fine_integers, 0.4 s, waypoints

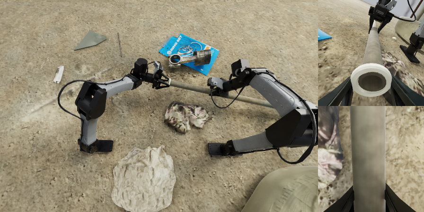R 339 -316 108, 8 42 -90, 98 -17 1, 33. L 388 -38 134, -14 -97 -18, -93 7 37, 54. Camera 51 0 722, 30 2 -96, 2 -100 -1
33938,-31561,10758,-21581,-18147,-4990,3333,38802,-3830,13447,14243,-11254,7520,5409

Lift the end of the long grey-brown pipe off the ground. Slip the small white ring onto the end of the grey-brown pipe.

33511,-30030,11270,-20863,-17569,-5381,0,37697,-5215,11673,14835,-8657,5587,1352
